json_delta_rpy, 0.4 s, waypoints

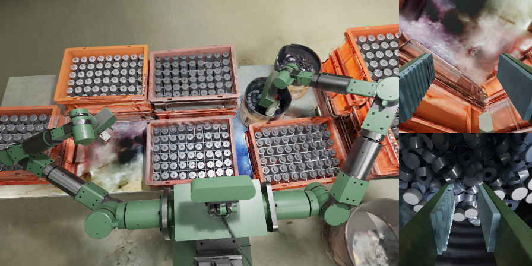R 516 -275 114, 9 19 -98, -91 41 0, 22. L 334 441 240, 16 14 -98, -68 74 0, 59. Camera -24 52 1128, 35 -1 -94, -6 -100 -1

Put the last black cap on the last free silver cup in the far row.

{"right": {"position": {"x": 1.4, "y": 9.8, "z": -25.9}, "rotation": {"roll": 0.0, "pitch": 0.0, "yaw": -0.3}, "grip": 0.26}, "left": {"position": {"x": 0.8, "y": -2.1, "z": -0.7}, "rotation": {"roll": -0.2, "pitch": 0.1, "yaw": -0.2}, "grip": 0.70}}
